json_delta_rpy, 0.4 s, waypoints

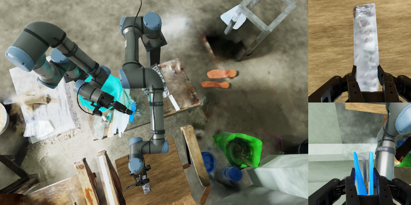R 530 -43 322, 76 64 -9, -7 -6 -100, 36. L 835 -132 -60, 18 -2 -98, -9 -100 1, 42. Camera 785 -20 1427, -23 10 -97, 39 92 0

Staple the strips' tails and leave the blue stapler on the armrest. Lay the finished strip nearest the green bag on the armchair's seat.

{"right": {"position": {"x": 0.0, "y": -0.1, "z": 0.0}, "grip": 0.41}, "left": {"position": {"x": -2.8, "y": 0.0, "z": -25.0}, "rotation": {"roll": 0.2, "pitch": 0.5, "yaw": 0.0}, "grip": 0.75}}
